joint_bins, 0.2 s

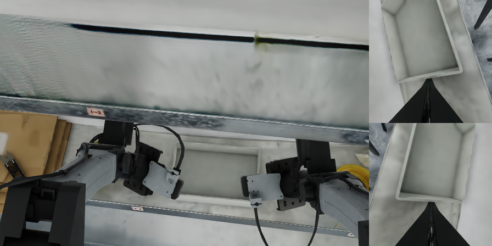R joints 11 106 55 -11 -23 -94, 382 -91 28, 36 47 -81, 84 21 49, 0. L joints -2 108 60 -20 29 107, 388 135 28, 30 -50 -81, -83 28 -48, 0. Camera -5 10 899, 52 9 -85, 10 -99 -5

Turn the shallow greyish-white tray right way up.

131 128 131 121 137 132 0 125 129 130 123 119 124 0
